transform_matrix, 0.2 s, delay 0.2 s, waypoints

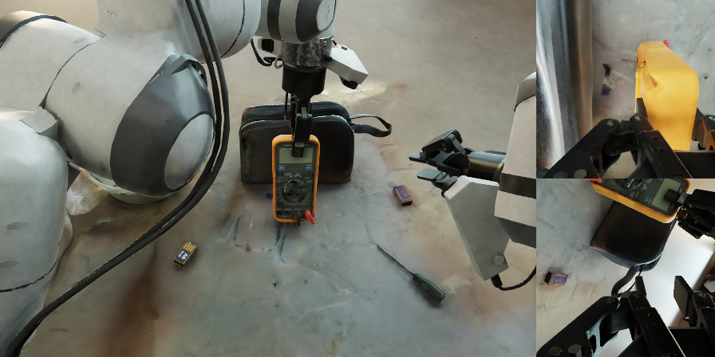R 448 -227 271, 65 51 -56, 30 51 81, 32. L 565 -28 170, -33 2 -94, -94 -14 32, 37. Camera -74 -44 829, 64 7 -76, 11 -99 0
right matrix: -0.699 0.304 0.648 0.448 0.695 0.506 0.512 -0.227 -0.172 0.807 -0.565 0.271; gripper: 0.032
left matrix: 0.129 -0.936 -0.329 0.565 -0.990 -0.142 0.019 -0.028 -0.064 0.323 -0.944 0.170; gripper: 0.037

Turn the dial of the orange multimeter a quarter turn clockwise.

right matrix: -0.692 0.315 0.649 0.449 0.704 0.492 0.511 -0.228 -0.159 0.811 -0.563 0.271
left matrix: 0.114 -0.942 -0.314 0.574 -0.992 -0.127 0.020 -0.029 -0.059 0.309 -0.949 0.162; gripper: 0.000
